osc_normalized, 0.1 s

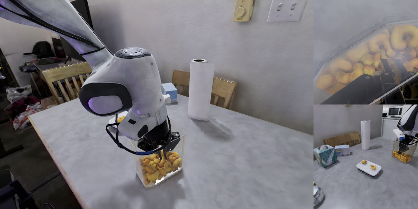R 558 -176 52, 20 -3 -98, 68 -72 16, 12. Camera 289 -425 440, 63 61 -48, 68 -73 -5

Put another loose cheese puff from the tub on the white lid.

[0.004, 0.002, 0.000, 0.000, 0.000, 0.000, 0.74]
